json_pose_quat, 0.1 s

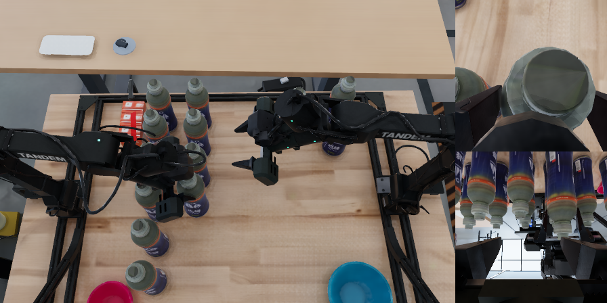R 53 -13 300, 6 82 -56, -100 8 1, 79. L -9 103 225, 5 -59 -81, -100 -10 1, 63. Camera -293 4 1018, 42 1 -91, -1 -100 -1
{"right": {"position": [0.053, -0.013, 0.300], "rotation": [0.341, -0.598, 0.652, 0.318], "gripper": 0.079}, "left": {"position": [-0.009, 0.103, 0.225], "rotation": [0.210, 0.705, -0.637, 0.228], "gripper": 0.063}}

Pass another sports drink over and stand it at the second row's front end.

{"right": {"position": [0.054, -0.013, 0.297], "rotation": [0.338, -0.595, 0.658, 0.316], "gripper": 0.080}, "left": {"position": [-0.009, 0.103, 0.224], "rotation": [0.210, 0.705, -0.638, 0.229], "gripper": 0.023}}
